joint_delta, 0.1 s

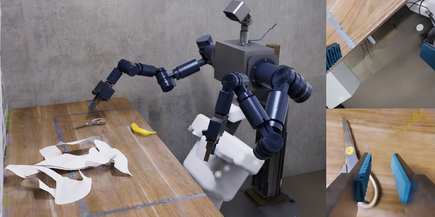R joints 157 -81 50 52 28 -68 -159, 715 -391 78, 66 8 -75, 10 -100 -2, 23. L joints -127 -59 122 -134 -49 128 -18, 390 436 122, 25 1 -97, -64 -75 -17, 92. Camera 1039 1677 825, -32 -88 -34, -94 34 0

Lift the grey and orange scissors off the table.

R487517456501520528519498 L500500500500500500500499
